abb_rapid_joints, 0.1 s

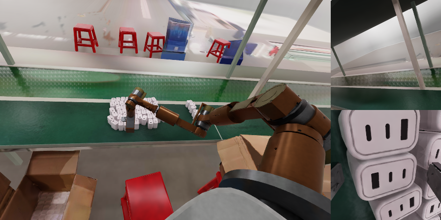R joints -53 69 73 -86 13 88 -27, 731 -367 55, 36 -23 -90, 76 -49 43, 60. L joints 64 61 -69 -117 50 49 -58, 691 458 507, 97 0 24, 8 -94 -34, 84. Base. Head -40 45. Camera 150 -35 787, 52 -54 -66, -62 -77 15
T_ROB_R: MoveAbsJ [-52.6,69.5,73.0,-85.9,12.6,88.4,-27.1], vmax, fine, tool0;
T_ROB_R: g_MoveTo 60.3;
T_ROB_L: MoveAbsJ [64.3,60.6,-69.0,-116.6,50.1,49.0,-57.9], vmax, fine, tool0;
T_ROB_L: g_MoveTo 83.8;
Set_base [0.0,0.0,0.0];
Set_head [-40.0,44.9];

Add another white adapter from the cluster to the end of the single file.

T_ROB_R: MoveAbsJ [-52.7,69.5,73.0,-85.6,12.5,88.0,-27.0], vmax, fine, tool0;
T_ROB_R: g_MoveTo 59.7;
